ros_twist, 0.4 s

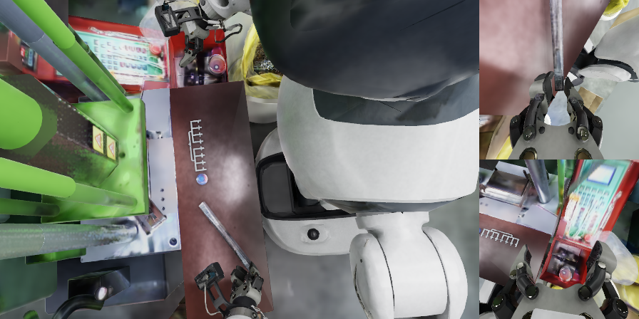R 349 -323 137, 75 23 -62, 31 -95 2, 110. L 203 270 54, -17 -56 -81, -70 -51 50, 18. Camera 217 159 937, -2 -20 -98, -100 10 0

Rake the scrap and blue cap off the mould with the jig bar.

right_twist: {linear: {x: -0.089, y: 0.230, z: -0.067}, angular: {x: -0.09, y: 0.21, z: 0.33}}
right_gripper: {position: 0.063}
left_twist: {linear: {x: 0.037, y: 0.041, z: -0.043}, angular: {x: 0.21, y: -0.72, z: -0.40}}
left_gripper: {position: 0.000}
